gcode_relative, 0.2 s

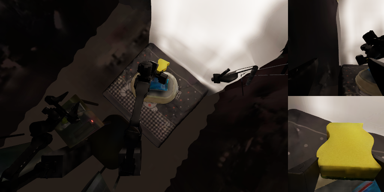R 592 -443 107, 54 -48 -69, -50 -84 20, 59. L 404 -4 298, 74 -67 9, -66 -75 -4, 70. Camera 308 -357 1119, 12 0 -99, -3 -100 0

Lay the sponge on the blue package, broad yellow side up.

T1 G91 G1 X-2.7 Y2.3 Z11.4 A-0.7 B-1.0 C0.3 S53.3
